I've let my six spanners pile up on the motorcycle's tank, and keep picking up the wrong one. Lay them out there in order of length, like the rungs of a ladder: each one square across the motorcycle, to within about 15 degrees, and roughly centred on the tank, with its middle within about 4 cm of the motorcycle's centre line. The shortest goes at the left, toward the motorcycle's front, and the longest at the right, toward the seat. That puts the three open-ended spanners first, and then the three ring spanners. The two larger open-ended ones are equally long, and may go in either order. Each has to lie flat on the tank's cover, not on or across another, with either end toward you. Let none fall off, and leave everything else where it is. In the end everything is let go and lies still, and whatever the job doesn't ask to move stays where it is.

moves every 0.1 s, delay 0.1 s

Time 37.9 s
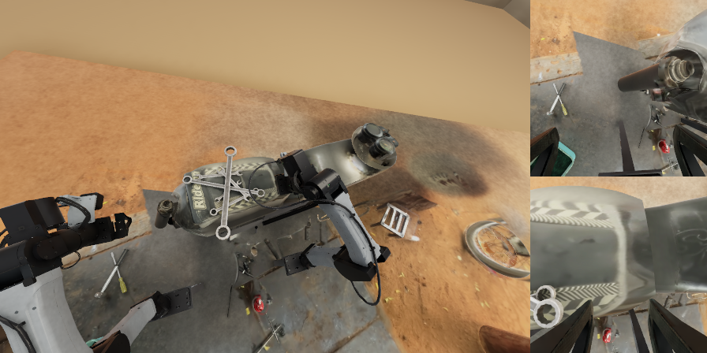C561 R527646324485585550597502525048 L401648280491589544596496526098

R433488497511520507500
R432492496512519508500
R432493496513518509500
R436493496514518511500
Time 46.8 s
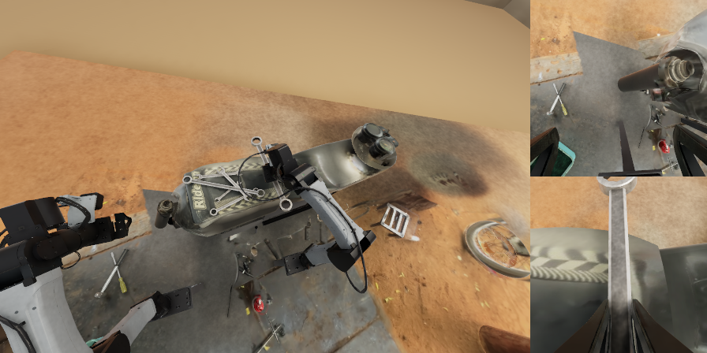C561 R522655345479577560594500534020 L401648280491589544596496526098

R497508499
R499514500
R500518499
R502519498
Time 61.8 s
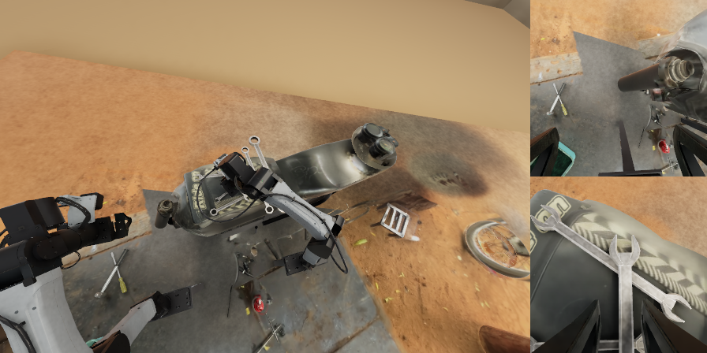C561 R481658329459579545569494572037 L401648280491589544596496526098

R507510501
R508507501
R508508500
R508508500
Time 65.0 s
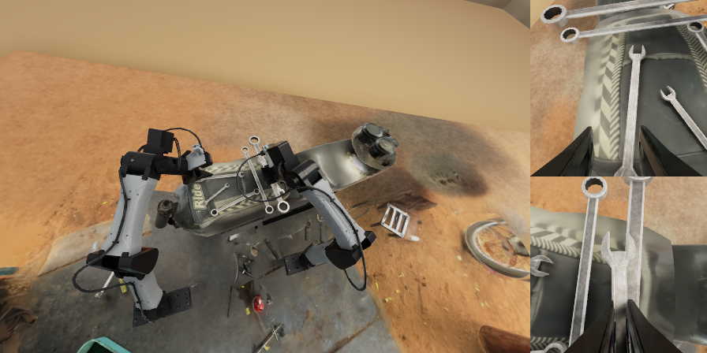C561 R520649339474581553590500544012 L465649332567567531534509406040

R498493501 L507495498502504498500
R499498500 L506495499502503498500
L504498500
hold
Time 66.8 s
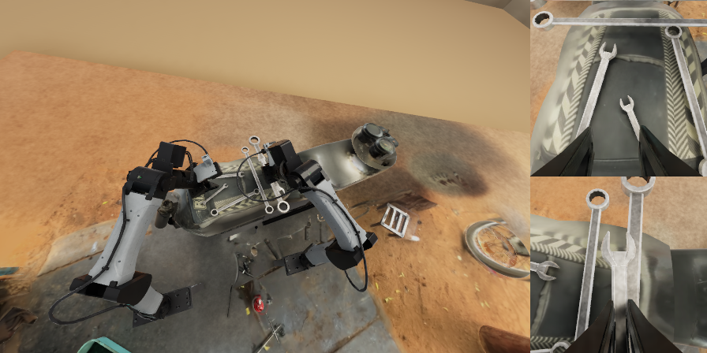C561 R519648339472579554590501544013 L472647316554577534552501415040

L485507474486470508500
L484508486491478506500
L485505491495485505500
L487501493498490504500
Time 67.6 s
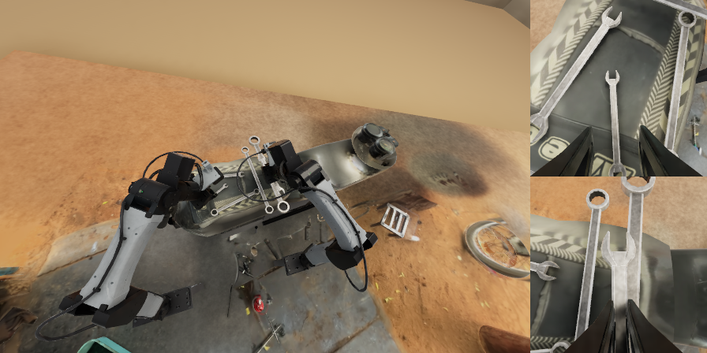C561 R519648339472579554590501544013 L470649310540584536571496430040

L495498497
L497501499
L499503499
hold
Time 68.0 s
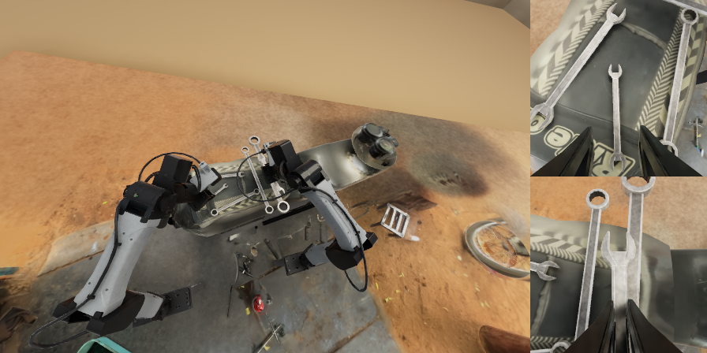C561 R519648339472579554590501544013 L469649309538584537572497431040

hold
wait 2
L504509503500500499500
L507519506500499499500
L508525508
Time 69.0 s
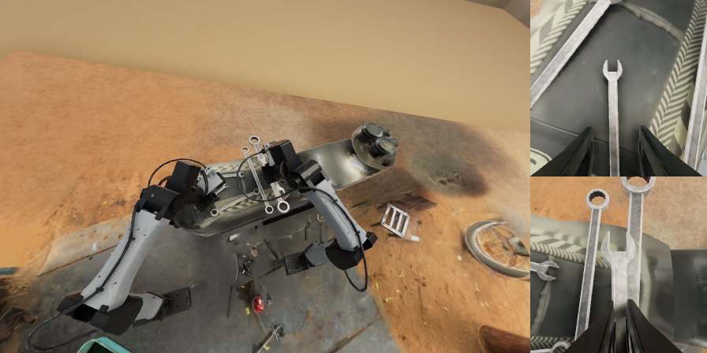C561 R519648339472579554590501544013 L471659311539584537573497431040

L500509501
L500510501
L500511501
L500512501
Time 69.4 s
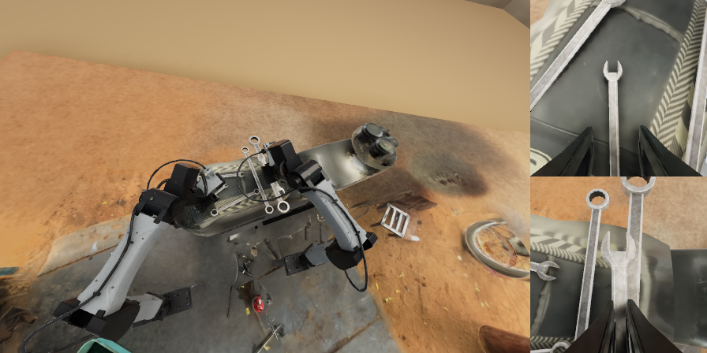C561 R519648339472579554590501544013 L471659311539583539573498431040

L500512501497499501500
L500512501497500501460
L500512501497500502460
L500512501496500502485
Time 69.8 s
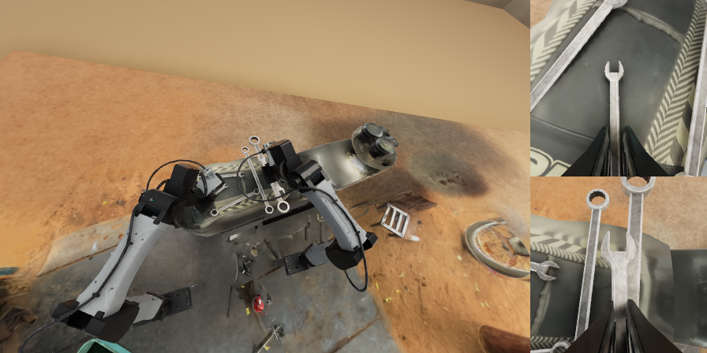C561 R519648339472579554590501544013 L471659311539583540573498432007

L501512501496500501495
L501512501497500501495
L501512501497500501494
L501506501497500501494
L501499501497500501494
L502487502497500501494
L502475504
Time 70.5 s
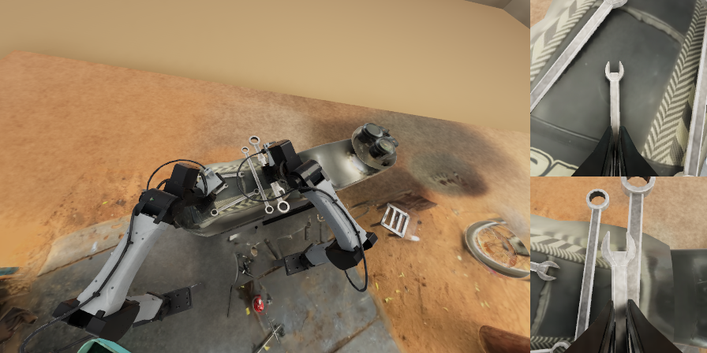C561 R519648339472579554590501544013 L471659311538584537573497432007

L503469506
L503465509505500499494
L503468509507500498494
L503475508507500497494
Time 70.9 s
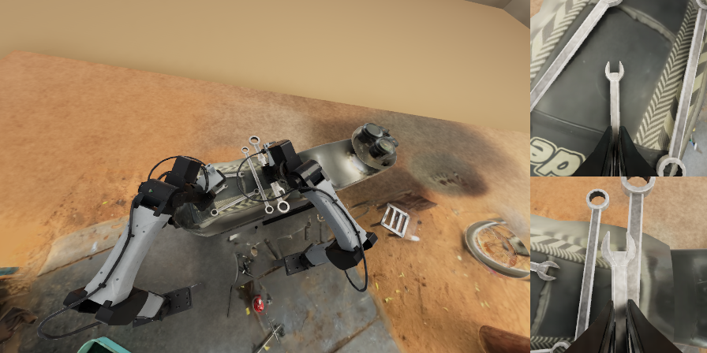C561 R519648339472579554590501544013 L471653311537587533573495432007

L502483506505500498494
L502486505505500498494
L502485506505500498494
L502484505506500498494
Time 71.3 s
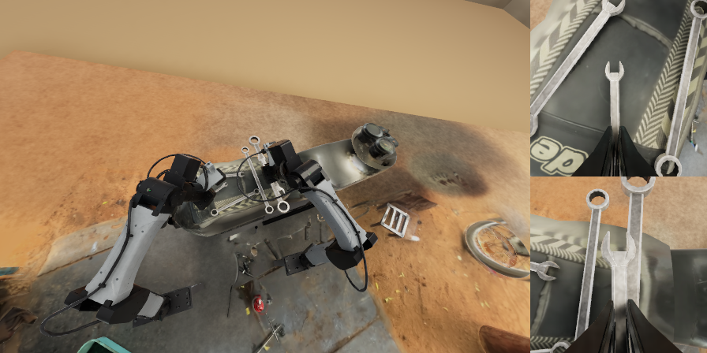C561 R519648339472579554590501544013 L471653311537587534573495432007

L502487505505500498494
L501492503503500499494
L500493502
L500495501
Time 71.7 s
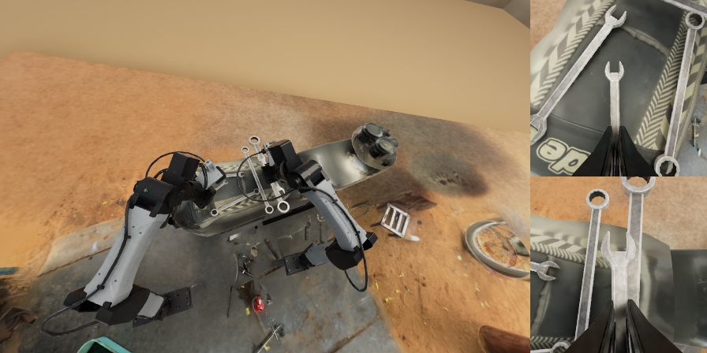C561 R519648339472579554590501544013 L472650312538585537573497432007

hold
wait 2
L496500500500493500494
L492500500500487500494
L484501499499475500494
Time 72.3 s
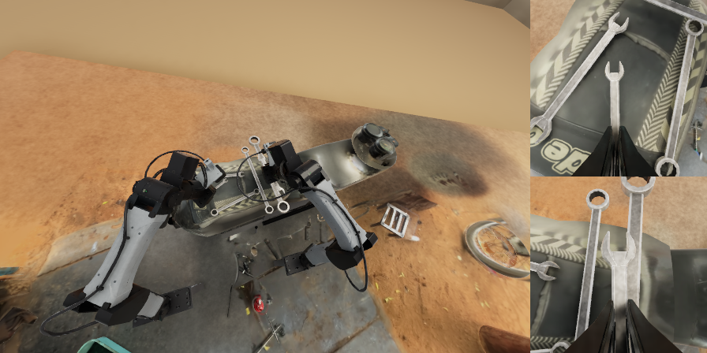C561 R519648339472579554590501544013 L472649313537584540576497435007

L476502495499465500494
L470500495499457500494
L466499495500452500494
L464500497500449500494
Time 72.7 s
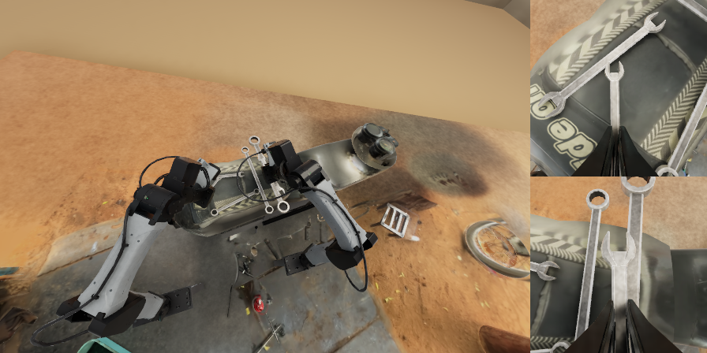C561 R519648339472579554590501544013 L467649313522584549593497465007

L462502497500447501494
L461505496500447501494
L462505499501448501494
L471513502503459501494
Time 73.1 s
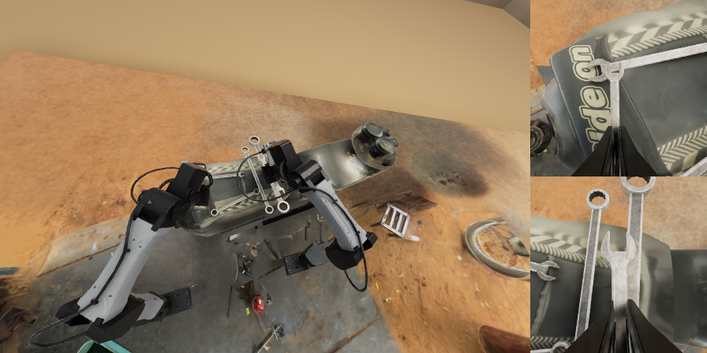C561 R519648339472579554590501544013 L459650312495586551599498513007

L478523504503470501494
L485522501501482502494
L488514496499489503494
L491504497500494502494
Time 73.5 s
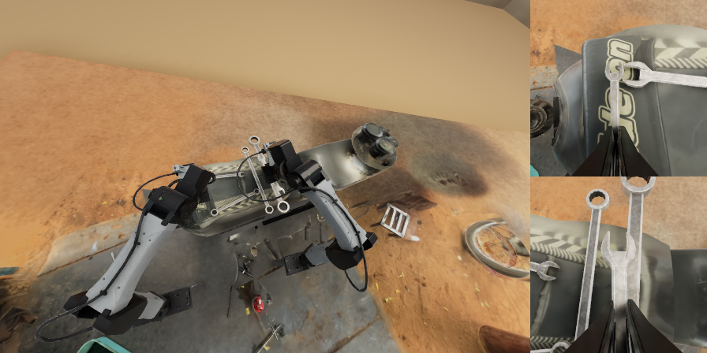C561 R519648339472579554590501544013 L455655314484585551594496535007

L493504497500496503494
L494504496500497503494
L494504496499498503494
L495502497
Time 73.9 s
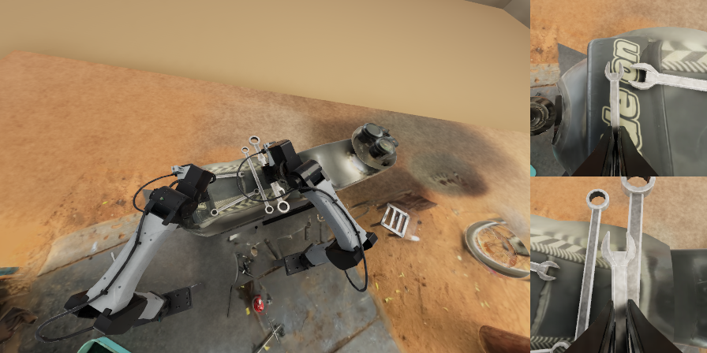C561 R519648339472579554590501544013 L454656313482585550593497538007

L496499498
L497505498
L498510498
L499511499
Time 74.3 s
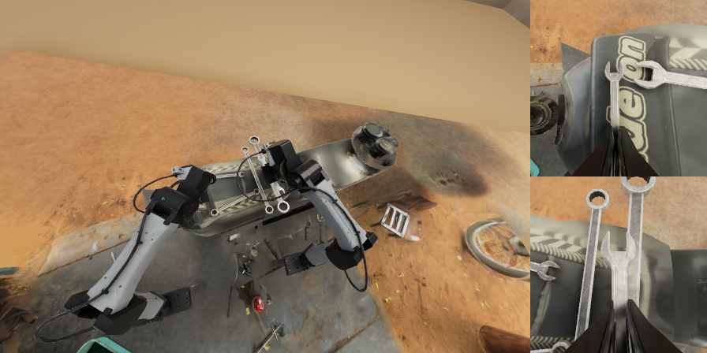C561 R519648339472579554590501544013 L454658313480585550592499538007

L499510499
L500508498499500500527
L501506497498500500527
L501494498498500500517
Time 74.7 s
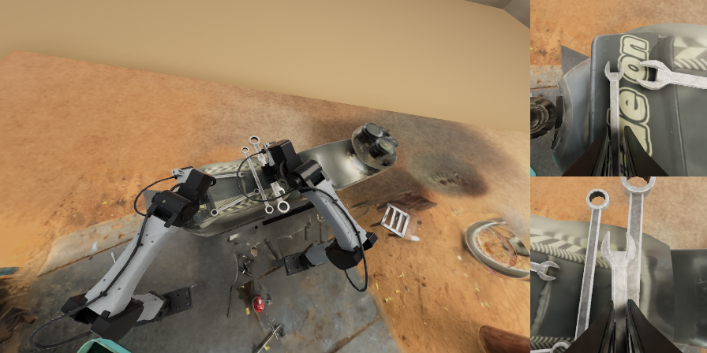C561 R519648339472579554590501544013 L453659313480583552592498539032

L500483498
L502471501
L505467507
L506481509501506499508
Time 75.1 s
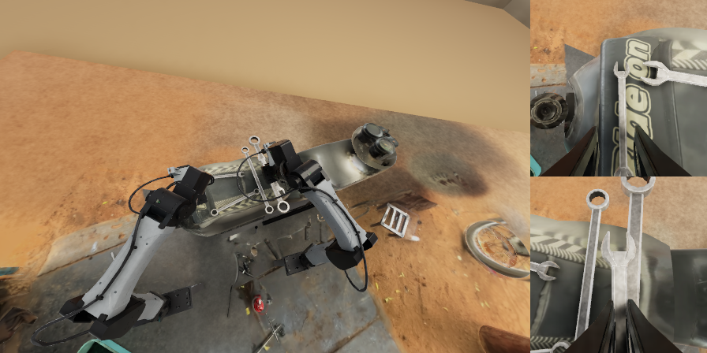C561 R519648339472579554590501544013 L452651311479584551592499539032

L508494512501512499508
L510501513501522501500
L512504512500532502500
L511503509500539502500
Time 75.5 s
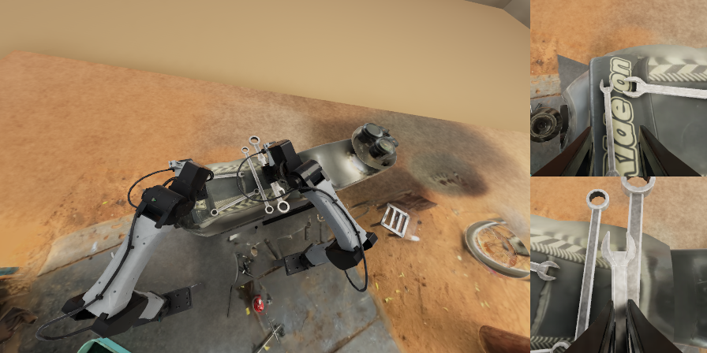C561 R519648339472579554590501544013 L455649316487581557597497526039

L513499508501544502500
L516499508502548502500
L519500509503550501500
L521501509503552501500
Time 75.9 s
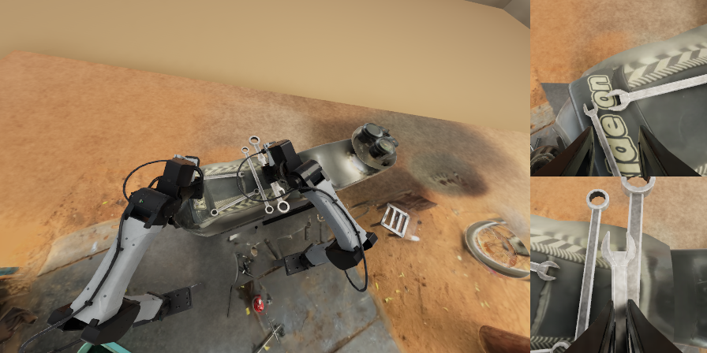C561 R519648339472579554590501544013 L455649321508579561599499489039

L523500508505553499500
L526499510506553497500
L527501513507553496500
L528500514508553495500
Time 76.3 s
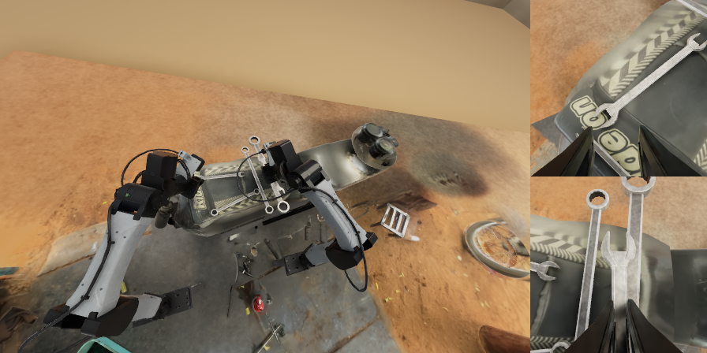C561 R519648339472579554590501544013 L458649324534577555585500447039

L527497512510553493500
L525492511512550491500
L523490511514548489500
L520489508513539489500
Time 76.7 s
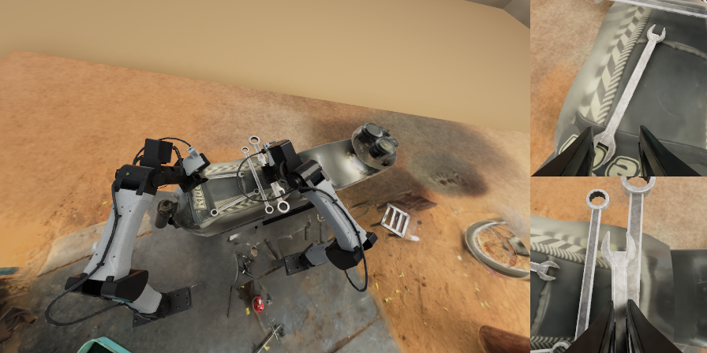C561 R519648339472579554590501544013 L461651327557574536554499416039

L517490507513532489500
L513490504510522490500
L509490503508514491500
L506493502505509493500
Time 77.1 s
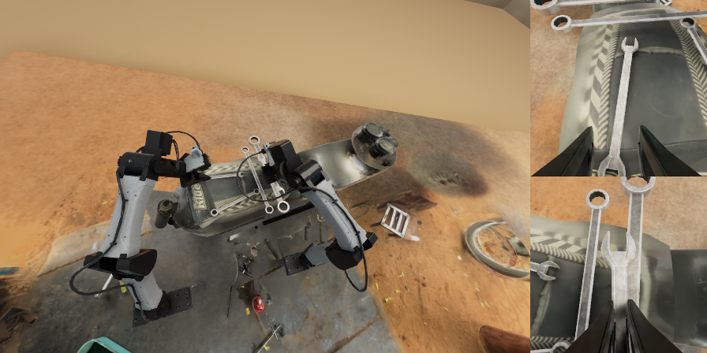C561 R519648339472579554590501544013 L464650329568568527534504406039

L505494502503506494500
L504495502502505494500
L504497502501505494500
L503499501500504495500
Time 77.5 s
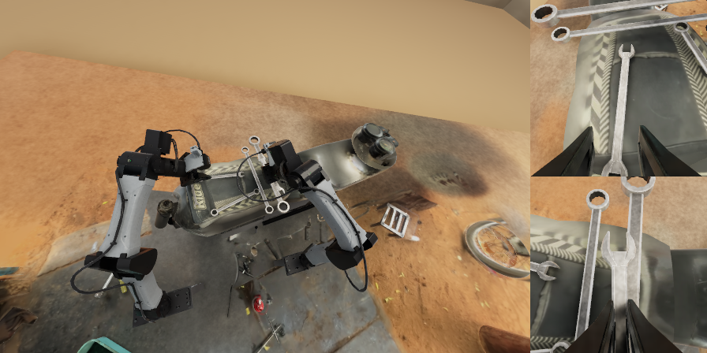C561 R519648339472579554590501544013 L464649329570566527531506405039

L503499501500503496500
L502498500
L501497499
hold
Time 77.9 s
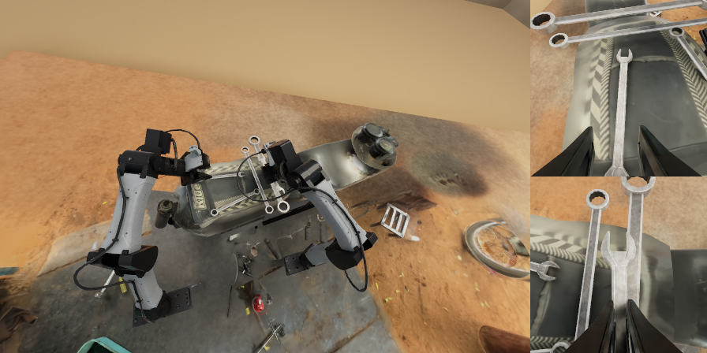C561 R519648339472579554590501544013 L465649330573564525529505404039

hold
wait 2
L503511502497499503500
L507522503493499504500
L508531503491498506500
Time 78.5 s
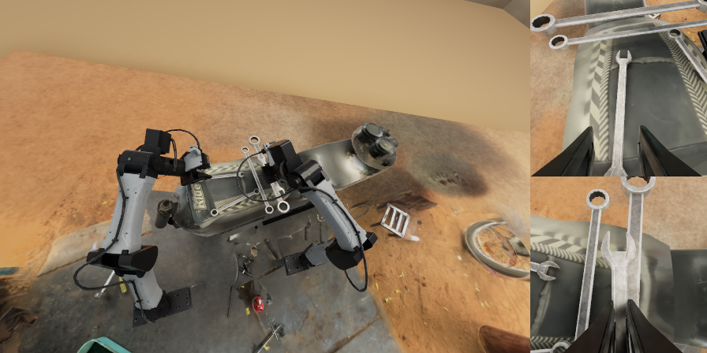C561 R519648339472579554590501544013 L465650330573564524529504404039

L507535503490498507500
L506531501491498506500
L503528501493498505500
L502525500494498505500
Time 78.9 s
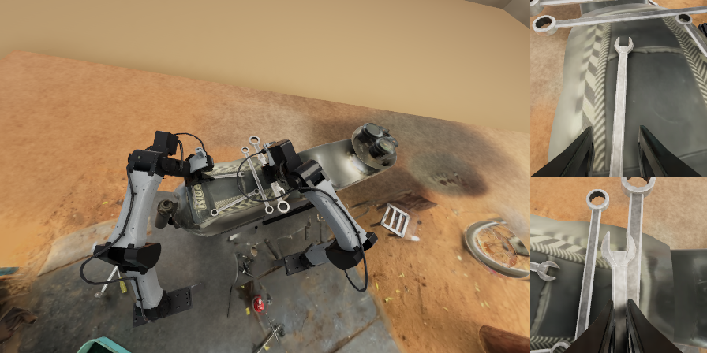C561 R519648339472579554590501544013 L466656331571568520529499404039

L502520499495498504500
L503516499497499503500
L503513499497499503500
L502513497496499503500
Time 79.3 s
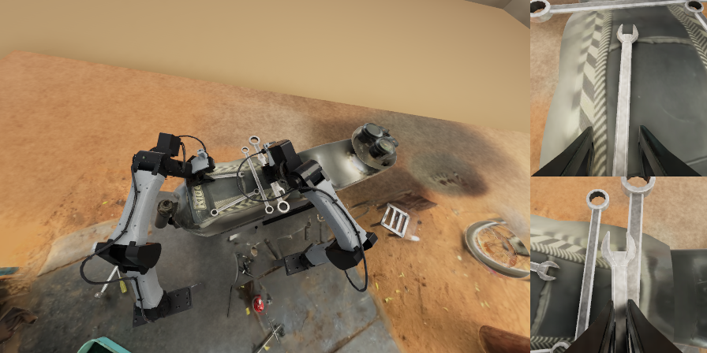C561 R519648339472579554590501544013 L466659331570568520529498404039

L502514497496499503500
L502514497496499503461
L502514496496499504461
L501514496496498505485
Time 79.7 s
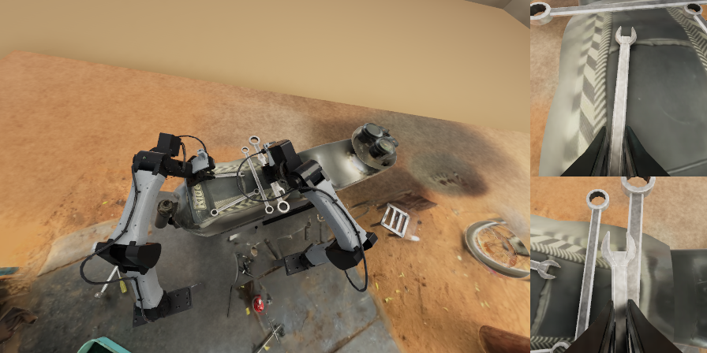C561 R519648339472579554590501544013 L467659332571568520529498404011

L500514496496498505490
L500513497496498504491
L500513497496498504491
L501506497497499505491
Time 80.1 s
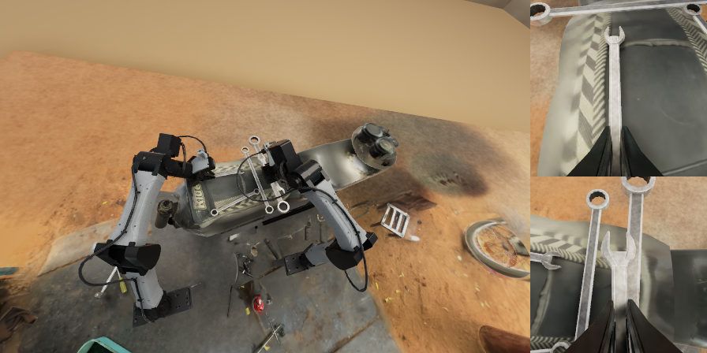C561 R519648339472579554590501544013 L467659331571568520529498404010

L501500497499498505491
L501487500505498506491
L501477502510498507491
L501471502512498507491
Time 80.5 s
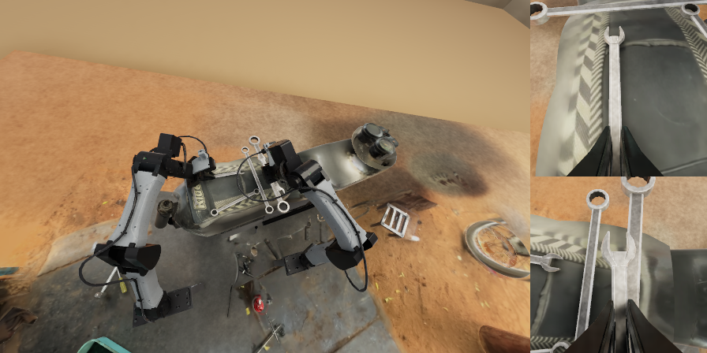C561 R519648339472579554590501544013 L467658331568570521529500404010

L502467501513499504491
L502473498510500502491
L502478497508500501491
L502479496507500500491
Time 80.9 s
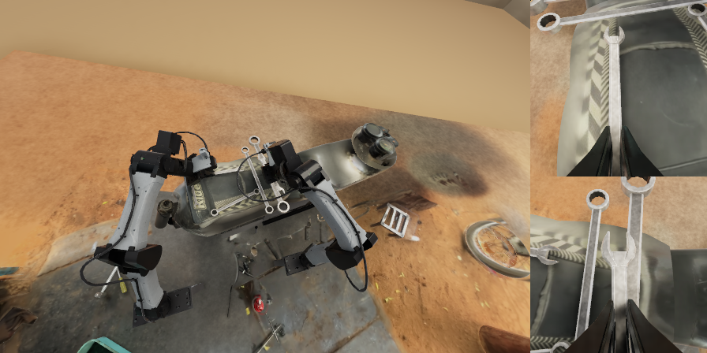C561 R519648339472579554590501544013 L467655332565571525530506405010

L503478496507500500491
L503478496507500500491
L503478496507500500491
L503479496506500499491
